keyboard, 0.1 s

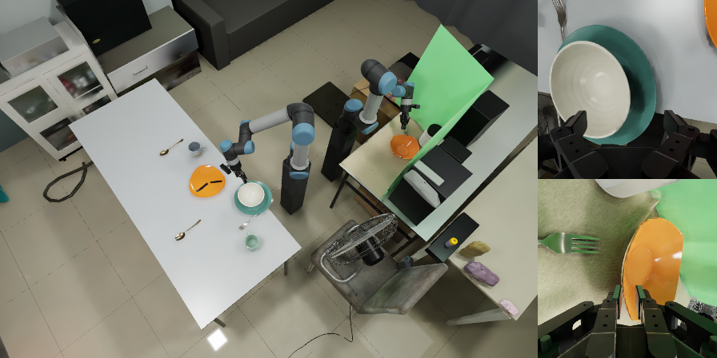R 933 1987 1429, 0 71 -71, 0 -71 -71, 17. L -184 1955 1004, 26 91 -31, -59 40 70, 85. Camera 2086, 0 89 46, 100 1 0

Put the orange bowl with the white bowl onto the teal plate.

R> x1 L> x1
